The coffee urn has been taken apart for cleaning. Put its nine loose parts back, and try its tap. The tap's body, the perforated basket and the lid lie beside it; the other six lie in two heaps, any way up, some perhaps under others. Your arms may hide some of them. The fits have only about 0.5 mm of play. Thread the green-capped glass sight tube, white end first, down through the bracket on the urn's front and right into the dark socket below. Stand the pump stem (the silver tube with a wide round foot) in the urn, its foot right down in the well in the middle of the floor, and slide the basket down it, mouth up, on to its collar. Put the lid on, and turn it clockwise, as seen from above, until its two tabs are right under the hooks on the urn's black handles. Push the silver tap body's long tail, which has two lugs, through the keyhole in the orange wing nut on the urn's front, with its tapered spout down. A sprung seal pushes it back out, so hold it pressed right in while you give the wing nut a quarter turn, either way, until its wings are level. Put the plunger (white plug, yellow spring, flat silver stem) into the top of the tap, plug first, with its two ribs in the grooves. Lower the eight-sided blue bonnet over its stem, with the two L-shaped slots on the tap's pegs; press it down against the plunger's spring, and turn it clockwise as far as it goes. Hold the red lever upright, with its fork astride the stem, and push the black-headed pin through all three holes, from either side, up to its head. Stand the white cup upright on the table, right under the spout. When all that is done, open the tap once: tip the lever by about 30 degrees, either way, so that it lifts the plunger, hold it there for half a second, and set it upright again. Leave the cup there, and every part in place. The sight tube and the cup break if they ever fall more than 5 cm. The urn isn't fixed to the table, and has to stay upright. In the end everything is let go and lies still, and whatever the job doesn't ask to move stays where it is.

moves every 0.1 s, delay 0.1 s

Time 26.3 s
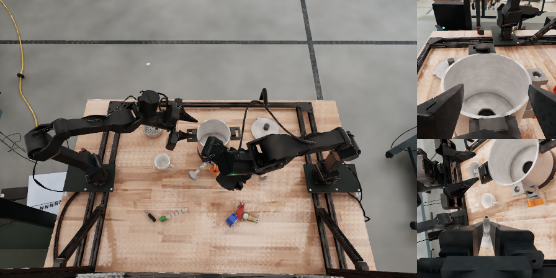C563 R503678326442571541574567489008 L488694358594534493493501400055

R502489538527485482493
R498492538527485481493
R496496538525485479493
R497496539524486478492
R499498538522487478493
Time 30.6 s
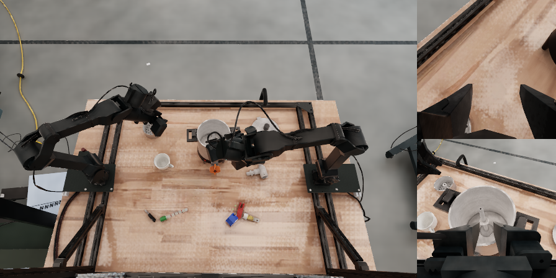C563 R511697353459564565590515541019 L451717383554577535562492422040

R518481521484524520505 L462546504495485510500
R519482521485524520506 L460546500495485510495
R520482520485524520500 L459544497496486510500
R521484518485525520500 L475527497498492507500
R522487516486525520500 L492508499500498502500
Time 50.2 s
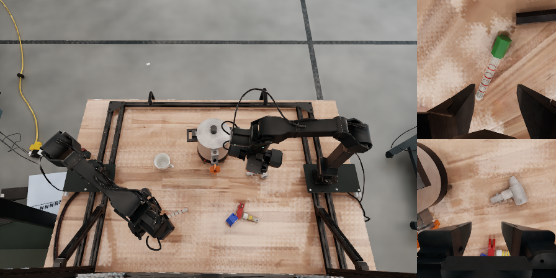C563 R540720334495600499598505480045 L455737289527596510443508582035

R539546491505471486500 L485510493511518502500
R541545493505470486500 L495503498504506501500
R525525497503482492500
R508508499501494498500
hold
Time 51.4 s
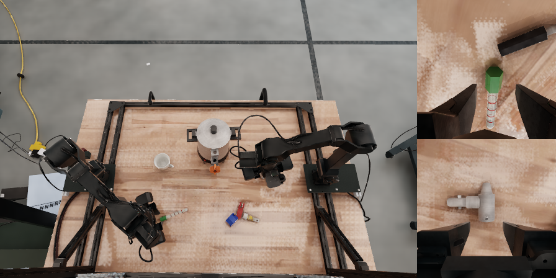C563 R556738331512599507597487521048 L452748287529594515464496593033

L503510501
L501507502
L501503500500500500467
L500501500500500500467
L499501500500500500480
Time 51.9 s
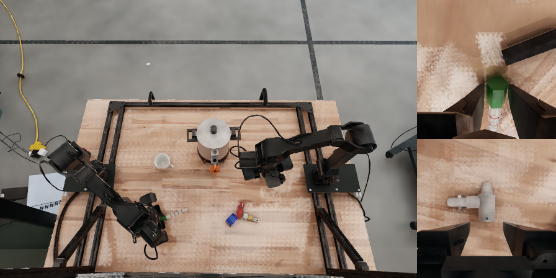C563 R555738331512599506597487521048 L453752288529595515464496593018

L499501501500500500484
L500500501500500500484
L499500501500500500484
L500496500
L499492500
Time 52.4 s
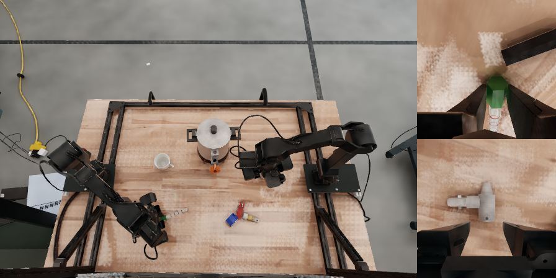C563 R555738331512599506597487521048 L453752288529595515464496593016

L500483499
L500477499
L499472499
L498471500
L499481499
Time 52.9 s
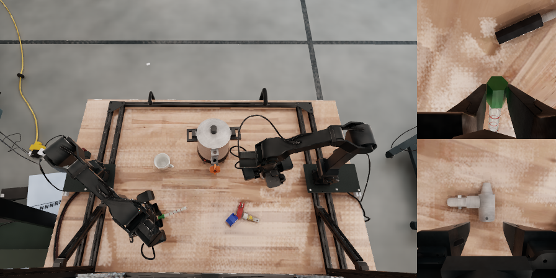C563 R555738331512599506597487521048 L453742288529595515465496593016

L500493500
hold
hold
L517481498495488494490
L533462497490475489490
L541450499486469486490
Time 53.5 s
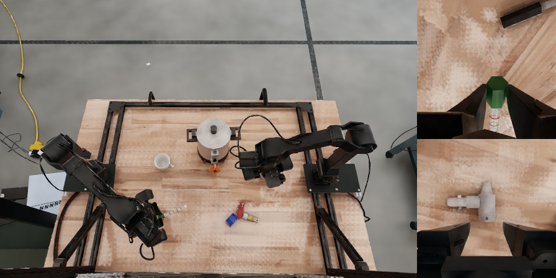C563 R555738331512599506597487521048 L457735287532594514455502589016

L538450502486469486490
L534450507485470487490
L530449511484470486490
L526451515483471486490
L524451517483472486490
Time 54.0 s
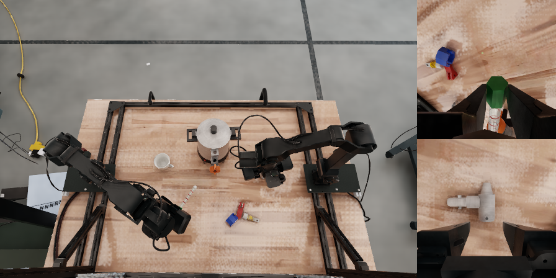C563 R555738331512599506597487521048 L474711290547587512421535550016

L523454518482472486490
L522457520482472486490
L521461521482472486490
L520462521481473485490
L518467522481473485490
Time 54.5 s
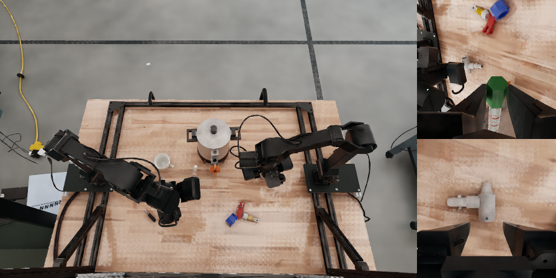C563 R555738331512599506597487521048 L486689299561578514422563495016

L518470523481474485490
L517473524480474484490
L516476525480474484490
L515481524480475484490
L515484525480475483490
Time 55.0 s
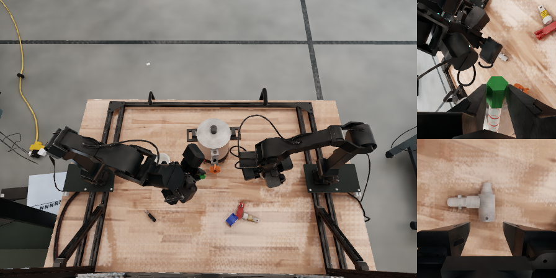C563 R555738331512599506597487521048 L495676310573565522456569442016

L515491526479476483490
L515494527479476482490
L513498527479478481490
L510499528479478480490
L507499529479479480490
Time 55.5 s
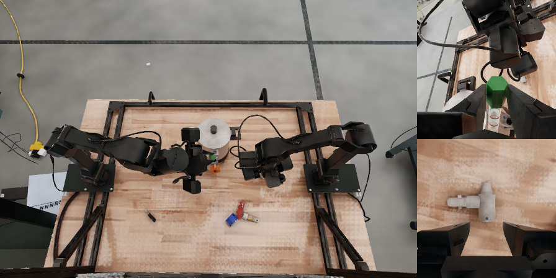C563 R555738331512599506597487521048 L503673323579551534506548413017

L506499530479480480490
L504500530479481479490
L502501529479482478490
L500509521486488485490
L499516513492493491490
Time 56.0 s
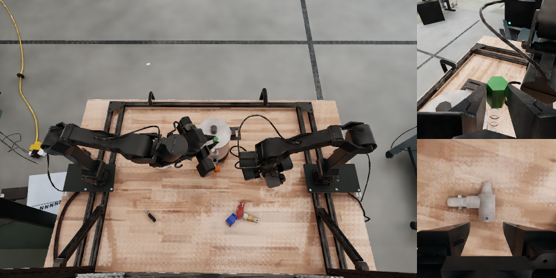C563 R555738331512599506597487521048 L505674338581536546547506412017

L500512504498498497490
L500504501
L500498501
hold
L500501501
L500503501499499499490
L500507501
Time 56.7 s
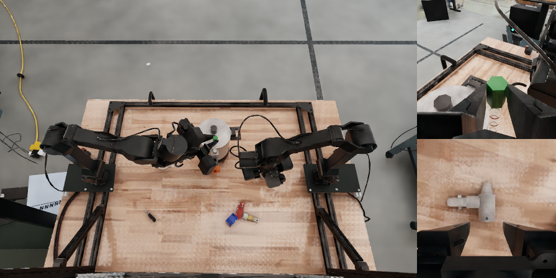C563 R555738331512599506597487521048 L505679340581534547550500414017

L500507501
L500508501
L500509501
L500520500
L501529500
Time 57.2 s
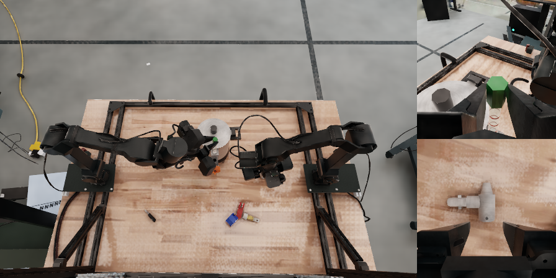C563 R555738331512599506597487521048 L505683340581534548551500414017

L501534499
L501534500
L501528500
L500521501
L500514501
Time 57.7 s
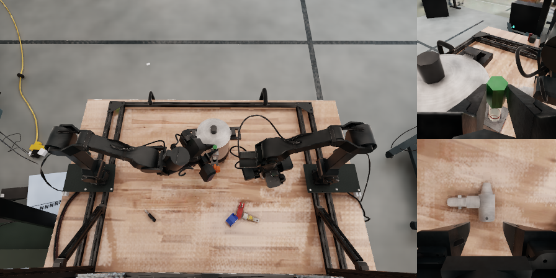C563 R555738331512599506597487521048 L505698340581534548551500414016

L500512501
L500509500
L501507500
L500504500
hold
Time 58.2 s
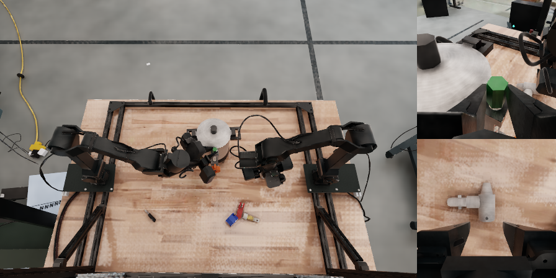C563 R555738331512599506597487521048 L505702340581534548551500414017

hold
hold
R503517501 L500499500500500500514
R505533501 L500499500500500500512
R504531501 L500500500500500500510
R502520501
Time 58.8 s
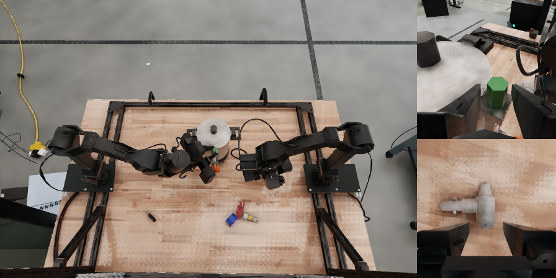C563 R557746331511599506597487521048 L505703340581534548551500414026

R501510501
R500507500 L499499500
R500503500500500500460 L495496497
R501502500500500499460 L490492494
R500501500500500499464 L482486487503502503500
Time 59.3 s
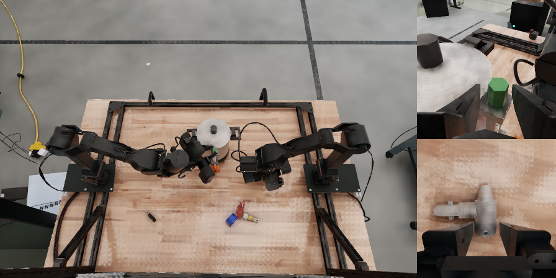C563 R557750331512599506597487521033 L503701340581534548551500414027

R499500500500500500471 L476482482506504506500
R501500500500500500471 L485492483513509513500
R501501500500500500471 L498504486519514518500
R501497500 L504510488521517521500
R501492500 L504511487521518521500
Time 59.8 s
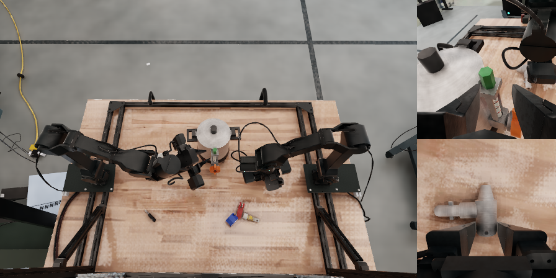C563 R557750331512599506597487521030 L498698333580541543535526410027

R499483500 L503510488521518519506
R499476500 L502511489521519518506
R499471500 L502511491521520518506
R500470500 L502511492521521518500
R500481500 L501511494521521518500
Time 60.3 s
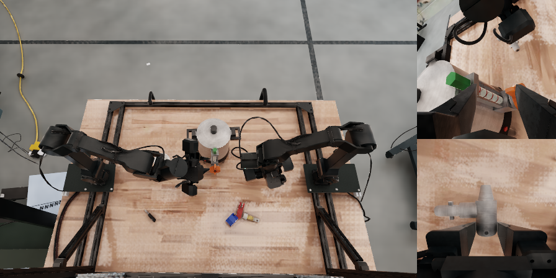C563 R557740331512599506597487521030 L499703327578554533491561421033

R500493500 L501511495520522518500
L500511497520523517500
L500511498520523517500
L500510500519524516506
L499510502518524516506
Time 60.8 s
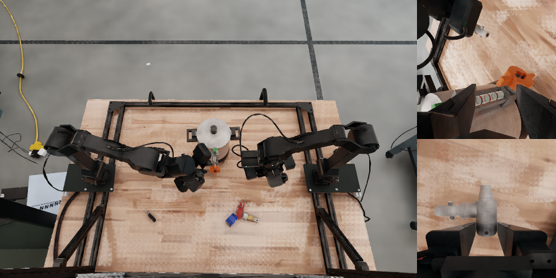C563 R558737331513599506597486521030 L499708326570567524445573458035

L498510503517526515505
L498509502516527514500
L498509502515528513500
L497509503515528512500
L497505501509517507500
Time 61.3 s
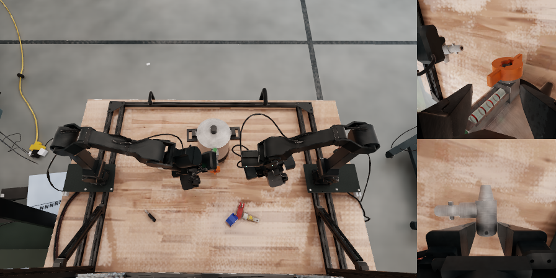C563 R558737331512599506597487521030 L498712327561579513420560509040

L499501500503506502500
hold
hold
hold
R483494491504509510490
R467489481507517519490
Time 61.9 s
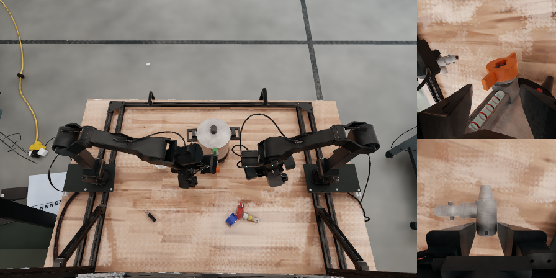C563 R557737330511599507597488520030 L497713327558580510420556520040

R461482471502523525490
R464480467496523525490
R466479466492523525490
R466480466490522525490
R467483468487522524490
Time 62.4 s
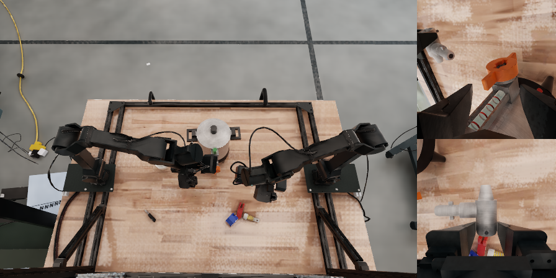C563 R539729316474596509594528482030 L497713327559580510420556520040

R468485469486521523490
R468487470483520522490
R468489472482519522490
R469493476480518521490
R469495480479518520490
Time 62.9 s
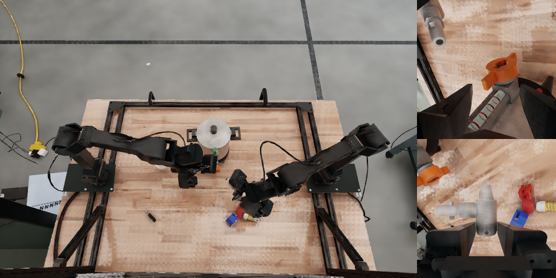C563 R522723301440580502564550442030 L497713327558580510420556520040

R470499485477516520490
R470502489477515520490
R472506496476514519490
R473508503475513519490
R480506511474511520490
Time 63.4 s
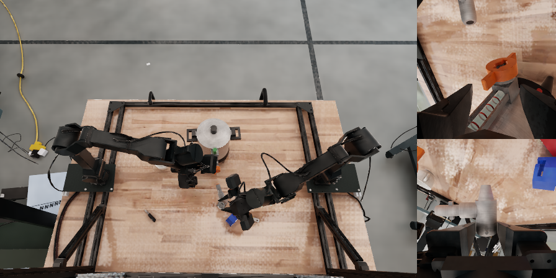C563 R507724296416554497527537411030 L497713327558580510420556520040

R487502515475510521490
R496496521476508520490
R502492524476507520490
R503494524485504513490
R502496522493501507490
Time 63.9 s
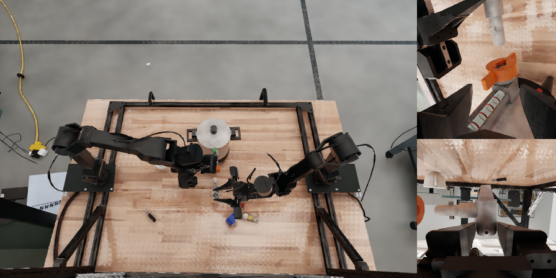C563 R503723305402520496504502400030 L497713327558580510420556520040

R501498514
R501500504
R500500499
hold
hold
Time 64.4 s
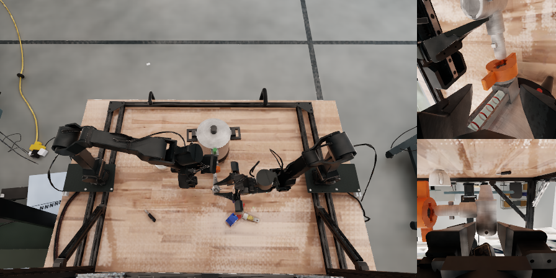C563 R503723309402517495504499400030 L497713327558580510420556520040

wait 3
R501498502
R501498504501499501490
R501498507
R501499507
R500500509
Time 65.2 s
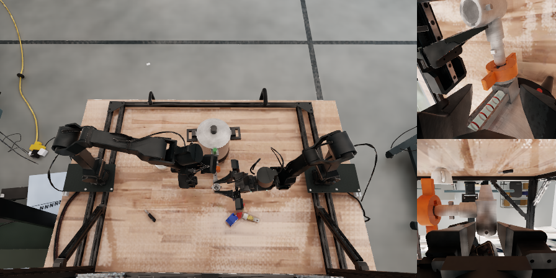C563 R503722312401516495505499400030 L497713327558580510420556520040

R499500510
R499500511501499500490
R499499510
R500500509502499500490
R500500508
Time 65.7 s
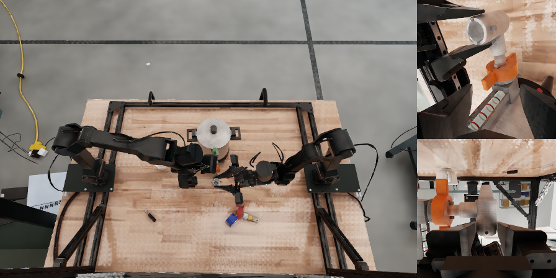C563 R503723316401516494506500400030 L497713327558580510420556520040

R500500506502499500490
R501501505502499500490
R500499505500500500490
R499499506496502500490
R498500505499503500490
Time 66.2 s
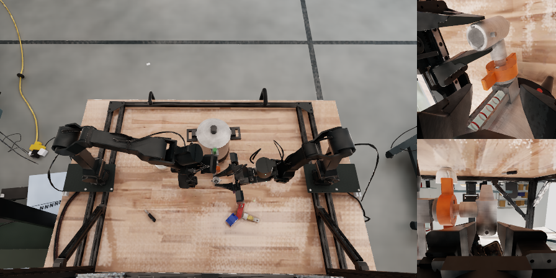C563 R503723318402516491509500400030 L497713327558580510420556520040

R498501505502503500490
R500502503
R501500503501500500490
R500500502
R500500502
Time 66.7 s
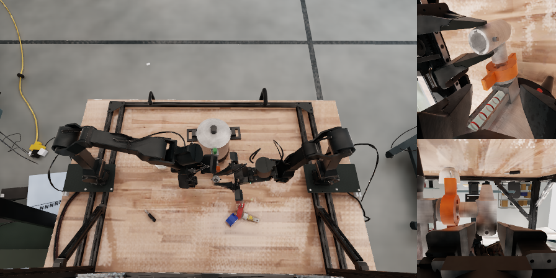C563 R503723319402516493507501400030 L497713327558580510420556520040

R500500502
R500500503
R500500502
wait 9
L504506502499493500500
L508512505499485500500
L510514506499481500500
L510513505499481500500
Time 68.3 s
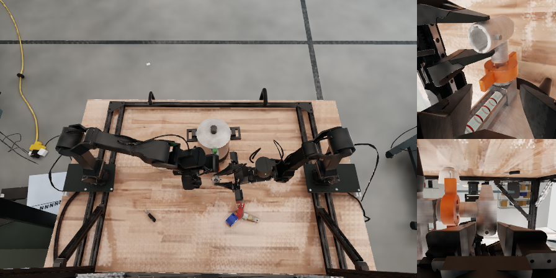C563 R503723319402516493507501400030 L499716328557580517418556510040

L510513505499487500500
L510514506500492500500
L504512504500497500500
L498509502
L491506501500500496500
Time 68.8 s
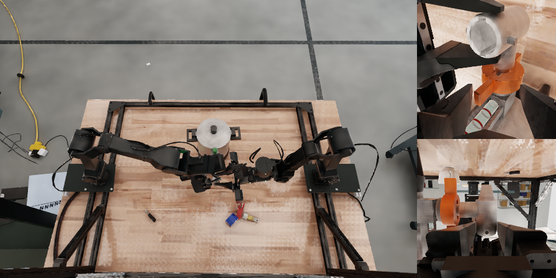C563 R503723319402516493507501400030 L502723331553580527417556496040

L487505500500500493500
L486507499501500490500
L487509499501500489500
L490511499501500487500
L491511500500500486500
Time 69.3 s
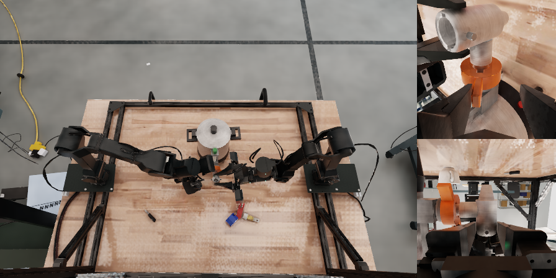C563 R503723319402516493507501400030 L496726330565571527427568497041

L494513499501500486500
L495514500501499486500
L497515500501499488500
L498515500500500490500
L499510500500500495500
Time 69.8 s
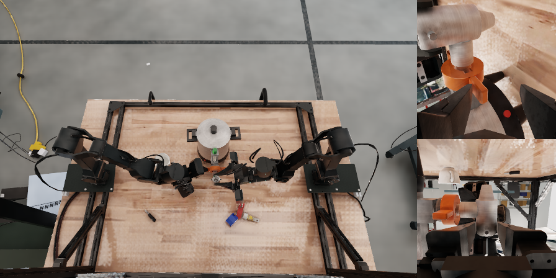C563 R503723319402516493507501400030 L494732330580553528445584497041

L499505500
L499503500
L499504500
L499504501
L499504500
L498505500
L498505500
L498504501
L498504501
L498504500
L498505500
L498505500
R499500500499500499490 L498500500
R498499498498499499490 L498495500
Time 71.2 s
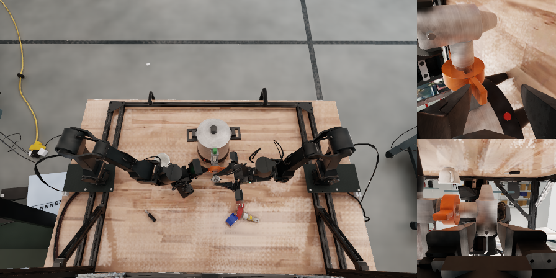C563 R503723319402516493507501400030 L494732330582550528449586497042

R499499499499499499514 L490490498
R500499500500500500513 L483488494
R500500500500500500512 L475483490
R501500498 L468479488
R508499498 L479486492
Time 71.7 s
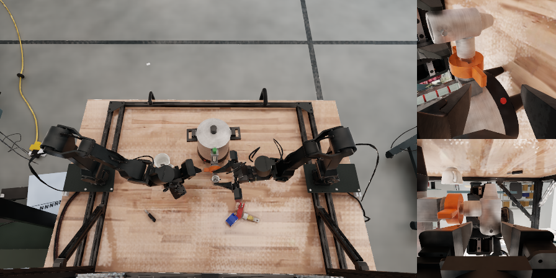C563 R503722320402517495506500400042 L486727328581552528446584498042

R515499499 L494495498
R529498496504498497500 L501498502
R540497493508497495500 L501497500
R534502483517493491500 L501498500
R523506476525490487500 L501498499
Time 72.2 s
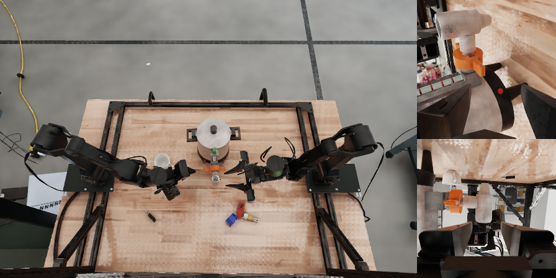C563 R515721317403523492510508401042 L482725327581552528446584498042

R515510472529487486500
R512514474529485487500
R509515475528484488500
R507515475528483488500
R507516477528482488500
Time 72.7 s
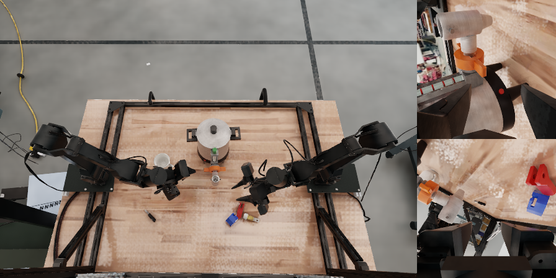C563 R522727305415550485541547421042 L483725326581552528447585498042

R508516477527481489500
R510514479526480490500
R512513479526478490500
R514511482525477490500
R516510483524477490500
